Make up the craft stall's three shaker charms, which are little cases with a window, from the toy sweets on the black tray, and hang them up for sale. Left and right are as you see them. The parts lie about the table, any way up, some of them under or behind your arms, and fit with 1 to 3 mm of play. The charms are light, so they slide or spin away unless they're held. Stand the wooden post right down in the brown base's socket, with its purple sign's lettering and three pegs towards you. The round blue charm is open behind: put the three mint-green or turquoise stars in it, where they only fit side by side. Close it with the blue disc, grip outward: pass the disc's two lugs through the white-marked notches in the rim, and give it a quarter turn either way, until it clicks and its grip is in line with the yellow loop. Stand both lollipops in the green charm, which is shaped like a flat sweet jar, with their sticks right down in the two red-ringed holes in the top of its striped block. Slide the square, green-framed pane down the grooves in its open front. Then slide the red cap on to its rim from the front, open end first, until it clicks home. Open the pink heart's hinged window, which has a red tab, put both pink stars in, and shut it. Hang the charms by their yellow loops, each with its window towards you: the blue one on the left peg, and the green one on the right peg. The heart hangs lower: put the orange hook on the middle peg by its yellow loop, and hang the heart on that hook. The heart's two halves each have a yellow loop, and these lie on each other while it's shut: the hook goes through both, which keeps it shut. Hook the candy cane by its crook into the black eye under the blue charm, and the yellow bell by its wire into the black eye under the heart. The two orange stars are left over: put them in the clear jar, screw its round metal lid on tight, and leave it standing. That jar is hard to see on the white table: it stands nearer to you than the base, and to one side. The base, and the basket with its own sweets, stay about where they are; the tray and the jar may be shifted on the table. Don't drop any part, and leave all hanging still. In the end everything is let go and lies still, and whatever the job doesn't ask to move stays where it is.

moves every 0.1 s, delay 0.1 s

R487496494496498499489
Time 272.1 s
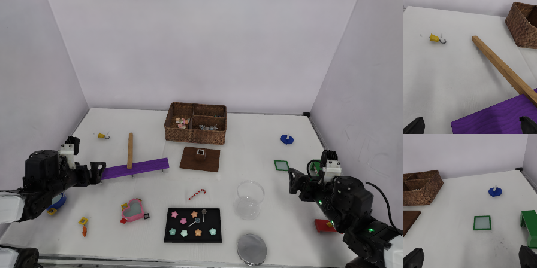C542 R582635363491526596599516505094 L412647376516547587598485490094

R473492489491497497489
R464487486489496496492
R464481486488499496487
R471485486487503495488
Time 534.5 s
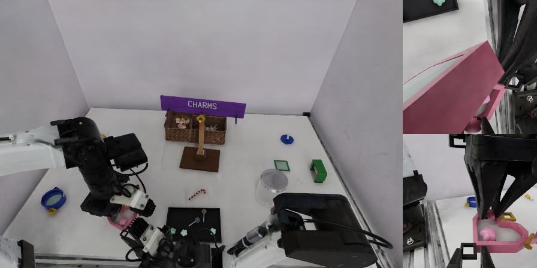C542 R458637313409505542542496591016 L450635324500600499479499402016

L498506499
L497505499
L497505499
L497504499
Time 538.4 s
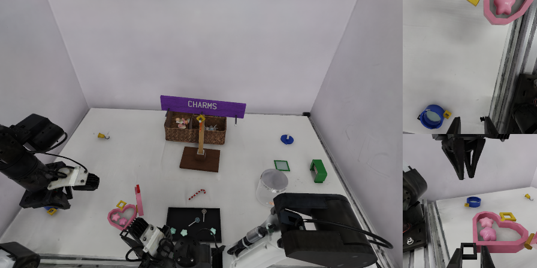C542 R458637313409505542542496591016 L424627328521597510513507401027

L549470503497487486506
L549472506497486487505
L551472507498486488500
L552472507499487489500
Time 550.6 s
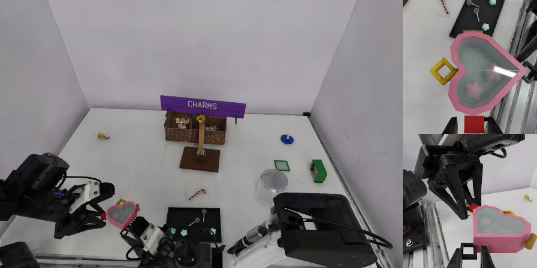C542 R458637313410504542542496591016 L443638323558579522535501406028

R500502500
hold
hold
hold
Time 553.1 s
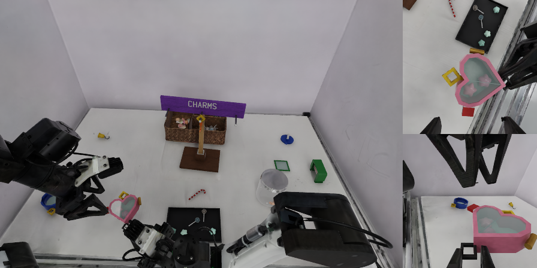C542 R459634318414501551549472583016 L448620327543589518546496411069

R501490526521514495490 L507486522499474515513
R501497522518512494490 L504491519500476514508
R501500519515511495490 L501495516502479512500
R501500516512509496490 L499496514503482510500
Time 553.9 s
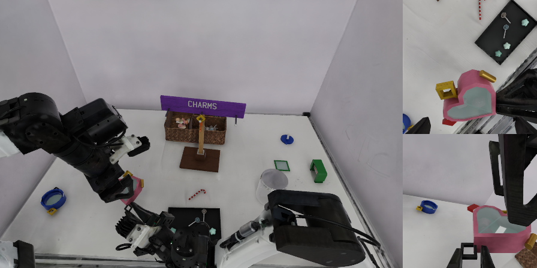C542 R459628325422491562557449565016 L456614334522594526566505425082

R499504510505505499490 L498497510504490506500
R499504510505505499490 L499497509504490506500
R498504509504504499490 L497499507503492505500
R498505508503504499490 L494499506503493504500
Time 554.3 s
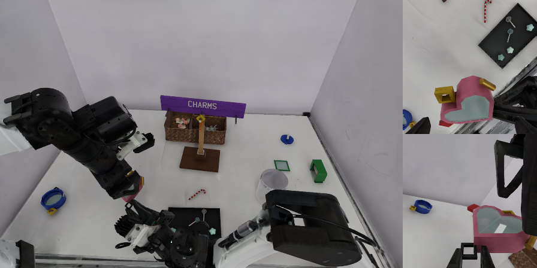C542 R460628326423490563558446562016 L458613336518594527569508428082

R499505507502503500490 L492500505503494503500
R498505506 L492500505503495503500
R498506506 L493499505503495503500
R498507506 L493500505503495503500
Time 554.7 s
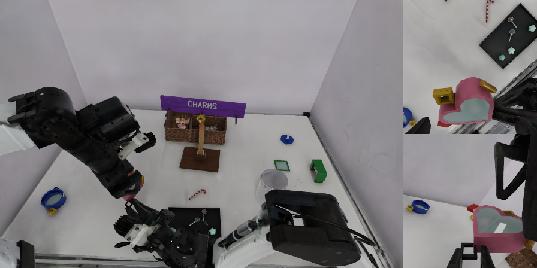C542 R459627327424489564558445560016 L458613336516595528571509430082

R499507505 L494500504503496502500
R500504504 L496500503502497502500
L497501501
R500497500
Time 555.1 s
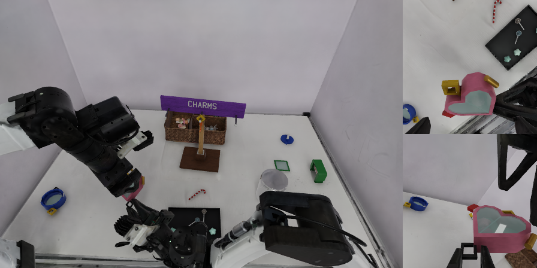C542 R459630328425489565559444559016 L457613337513594531573512433082

R500498499
hold
hold
hold
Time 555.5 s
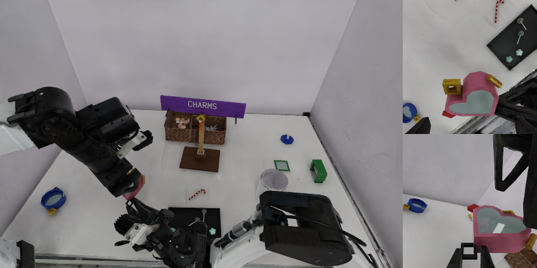C542 R459629329425488565560445559016 L456613337513594531573512433082

L498510502500499500500
L496518503
L495521504500498500500
L497519506
L500512507502498497500
L500510508503498496500
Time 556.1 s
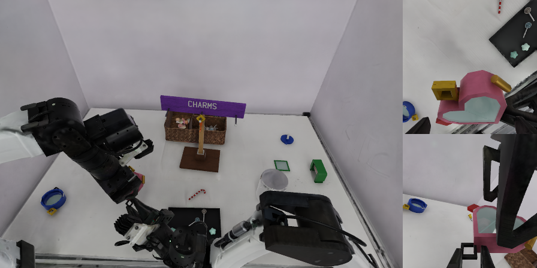C542 R459629329425488565560445559016 L455620337509595530573513433082

L500509507503499497500
L500508507502499497500
L501507508502499497500
L500508508502499497500
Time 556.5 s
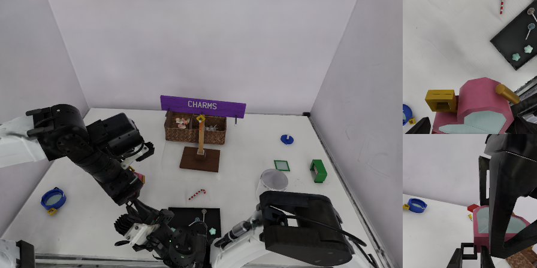C542 R459629329425488565560445559016 L455623338510595530574513434082

L500509507502500498500
L500507505
L500503505
L500502504
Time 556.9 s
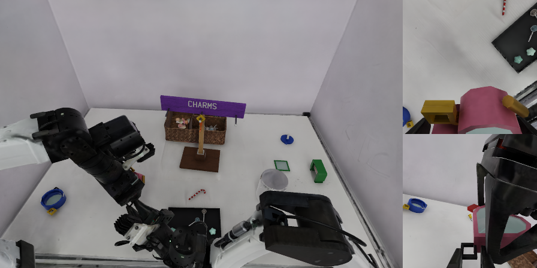C542 R459629329425488565560445559016 L456625339510595531574513435082

L499502504
L498502503
L498502503
L498501502
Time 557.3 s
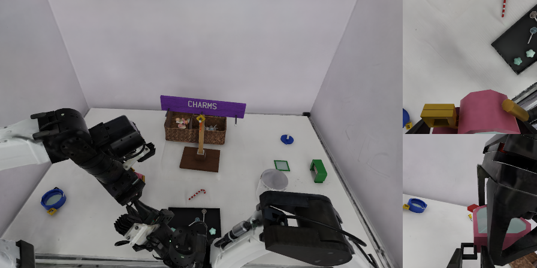C542 R459629329425488565560445559016 L456625339510595531575513435082

L500499502
hold
hold
hold
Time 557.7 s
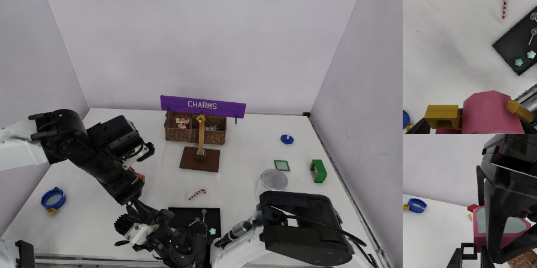C542 R459629329425488565560445559016 L456625340512594532574513434082

hold
hold
L499500500500499500481
L499500500500499500481
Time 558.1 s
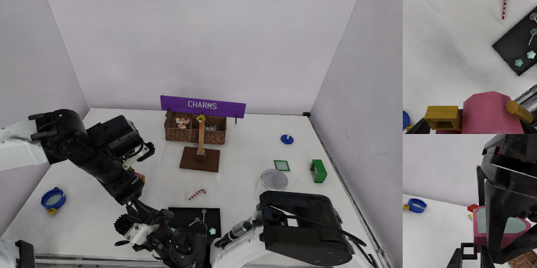C542 R459629329425488565560445559016 L456625340512594532574513434079

L499500500500499500487
L497500501
L497500501
L497500501
L497500501500499501507
L498500501
L498500501
L498500500
L498500501
L498500500
L498500500
L498500500
L498500500
L498500500
L498500500
hold
R500500500500500499514
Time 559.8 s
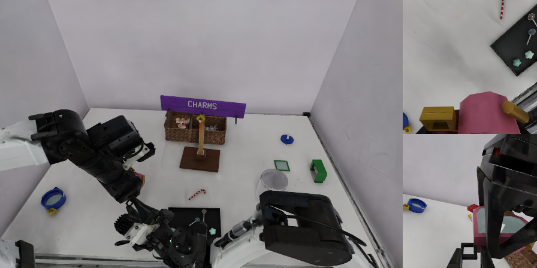C542 R459629329425488565559445559016 L456625340513594531574512434067

R500500500500500499512
R500500500500500499510
L506499498499502497500
R499498500 L509499497499503496500
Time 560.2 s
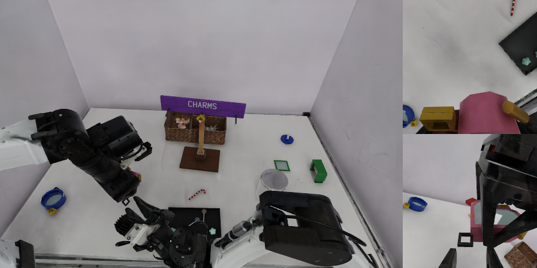C542 R459630329425489565559444559027 L453625341508594533576516437067

R499497500 L509499497498503496500
R499497501 L509499497498503496500
R499497501 L508499497499503497500
R499496500 L507499498500502497500
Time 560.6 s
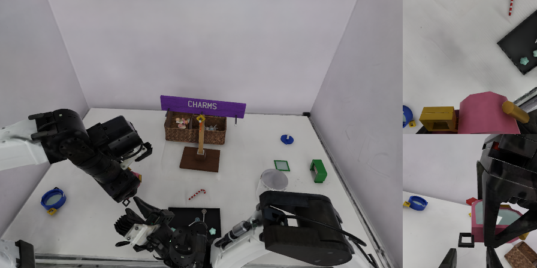C542 R459630329425490565558444559027 L454625340509594532575514436067

R499496500 L505499500
R499496500 L503499500
R499496500
R499496500
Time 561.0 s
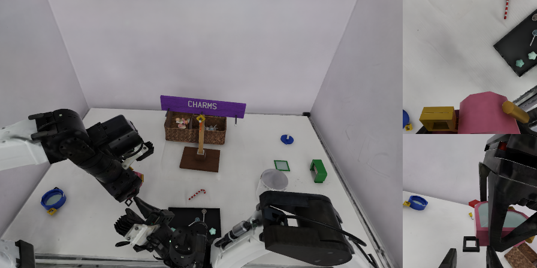C542 R459630329425490565558444559027 L455625340511594532576513436067

R499496499
R500496500
R500496500
R500496500
R499496500
R499496500
R500497500
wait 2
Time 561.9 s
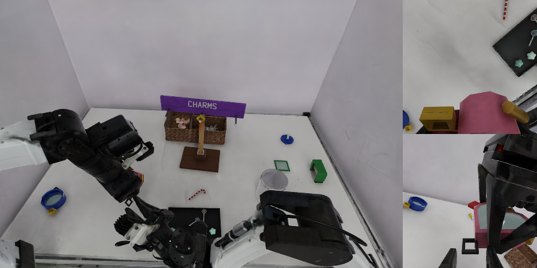C542 R459630329425489565559444559027 L455625340512594532575513435067

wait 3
R508502491
R514503483
R520505480
R518506481
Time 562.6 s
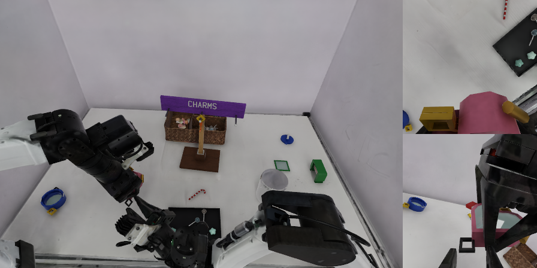C542 R462629326425489565559444559027 L455625340512594532575513435067

R517507485
R516507490
R517508492
R515507491
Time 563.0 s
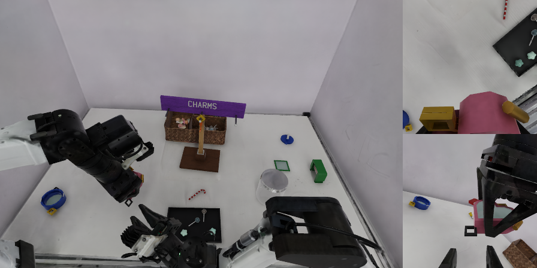C542 R465629322425489565559444559027 L455625340512594532575513435067

R514507491
R513507492
R513507492
R513508492
